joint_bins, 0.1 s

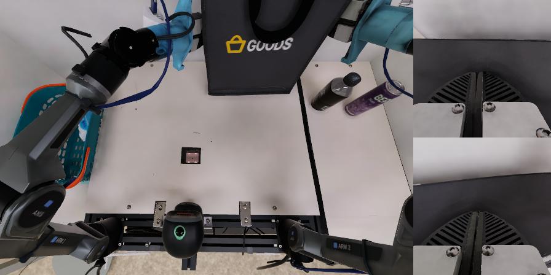R joints -21 102 -95 61 50 18, 526 -301 292, 81 41 -41, -35 -21 -91, 0. L joints -26 112 -101 -38 23 -47, 525 -21 253, 70 -58 -41, 30 -27 91, 0. Camera 140 -26 583, 28 1 -96, 1 -100 -1

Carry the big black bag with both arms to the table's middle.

133 125 132 128 126 128 0 131 124 134 120 128 137 0
